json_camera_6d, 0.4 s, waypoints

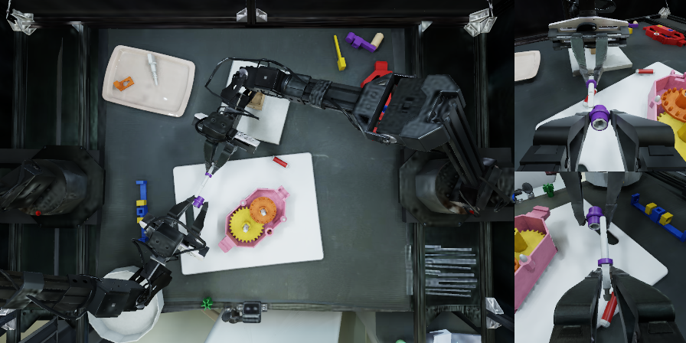R -106 -6 627, -42 86 29, -89 -45 4, 7. L -134 71 616, 45 -76 47, 87 50 -2, 21. Camera 701, 1 -3 -100
{"right": {"position": [-0.106, -0.006, 0.627], "rotation": [-0.166, 0.240, -0.956, -0.892, -0.450, 0.042], "gripper": 0.007}, "left": {"position": [-0.134, 0.071, 0.616], "rotation": [0.220, -0.415, -0.883, 0.866, 0.500, -0.019], "gripper": 0.021}}

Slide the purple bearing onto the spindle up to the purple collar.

{"right": {"position": [-0.102, -0.016, 0.634], "rotation": [-0.179, 0.248, -0.952, -0.886, -0.461, 0.046], "gripper": 0.000}, "left": {"position": [-0.135, 0.073, 0.615], "rotation": [0.212, -0.421, -0.882, 0.865, 0.500, -0.031], "gripper": 0.000}}
